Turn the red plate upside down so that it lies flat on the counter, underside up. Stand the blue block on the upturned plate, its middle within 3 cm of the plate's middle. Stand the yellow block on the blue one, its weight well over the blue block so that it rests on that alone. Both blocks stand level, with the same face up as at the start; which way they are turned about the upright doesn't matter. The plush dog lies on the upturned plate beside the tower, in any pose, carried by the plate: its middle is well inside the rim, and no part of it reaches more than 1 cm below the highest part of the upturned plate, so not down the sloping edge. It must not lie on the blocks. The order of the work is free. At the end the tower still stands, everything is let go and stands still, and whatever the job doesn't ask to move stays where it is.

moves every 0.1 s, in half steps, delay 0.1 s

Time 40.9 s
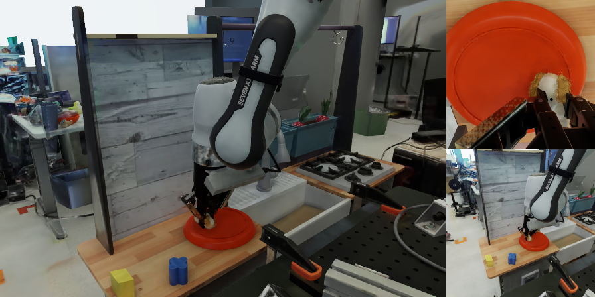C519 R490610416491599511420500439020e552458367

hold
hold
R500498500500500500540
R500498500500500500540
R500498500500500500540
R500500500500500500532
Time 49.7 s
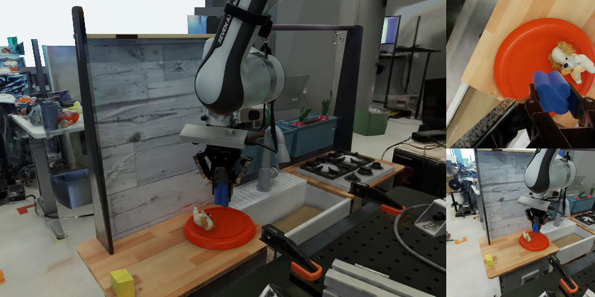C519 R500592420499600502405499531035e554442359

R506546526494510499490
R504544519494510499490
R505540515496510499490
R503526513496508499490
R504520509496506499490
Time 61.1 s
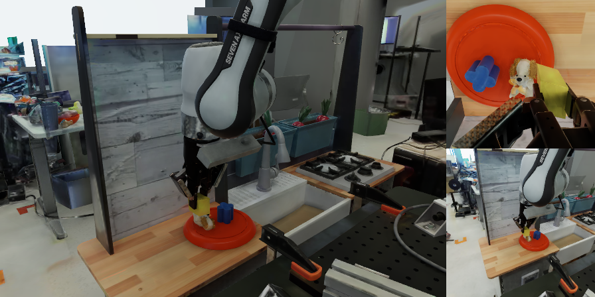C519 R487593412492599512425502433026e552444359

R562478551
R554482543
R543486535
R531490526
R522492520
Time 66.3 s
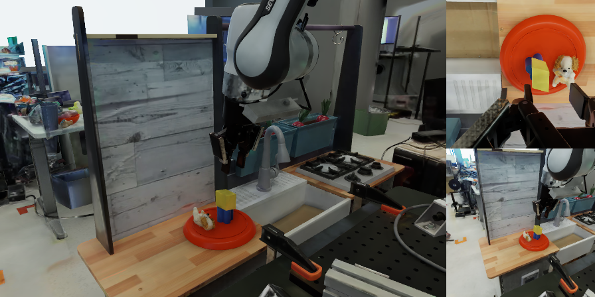C519 R506575420490599510426499433046e570430359

R502496499
hold
R498504501
R498504501
R497504503
R497504503
R497504503
R497504503
R497504503
R497504503
R497504503
R497504503
R497504503
R495504503
R495502503
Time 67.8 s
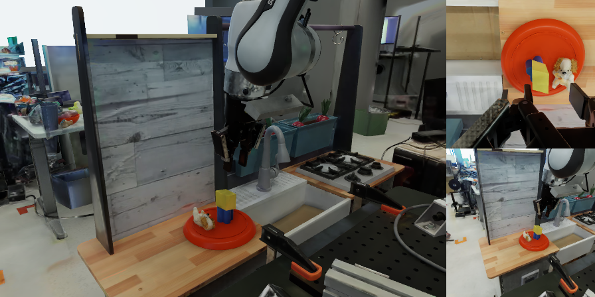C519 R507574419491599509426500433046e571428357

R497502503
hold
hold
hold
hold
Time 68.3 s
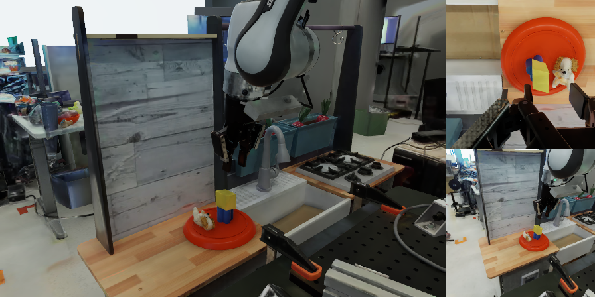C519 R507575420491599509426499433046e571429358

done
